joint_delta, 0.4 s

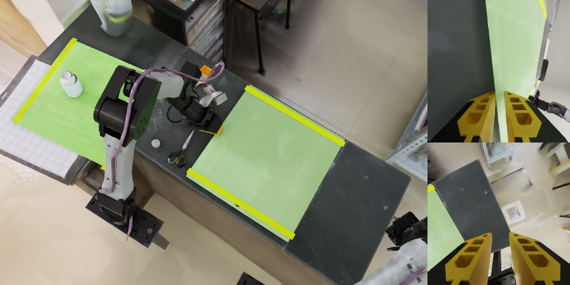R joints -31 85 74 -61 -2 -5, 278 -393 180, 27 -13 -95, -43 -90 0, 26. L joints 5 119 65 -37 50 8, 347 136 19, 5 -76 -65, -6 -65 76, 13. Camera -19 -69 1009, 31 18 -93, 51 -86 0

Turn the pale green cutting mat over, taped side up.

R500500500500500500501 L521510518466505521501
